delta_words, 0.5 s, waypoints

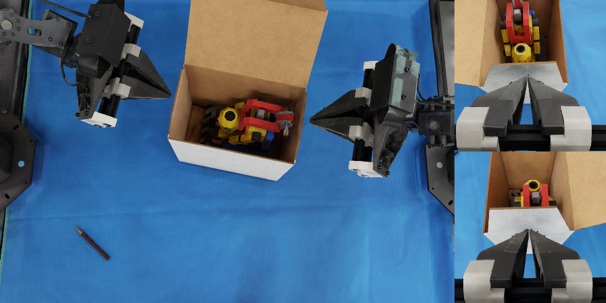R 150 561 163, -76 63 16, 20 -1 98, 0. L -81 550 202, 77 62 -16, -22 2 -97, 0. Camera 789, 2 98 20, 100 -2 0

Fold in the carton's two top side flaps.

R left 53 down 20 away 11 tipaway 0 L right 52 down 27 near 3 tipnear 1 ccw 2 tipright 1
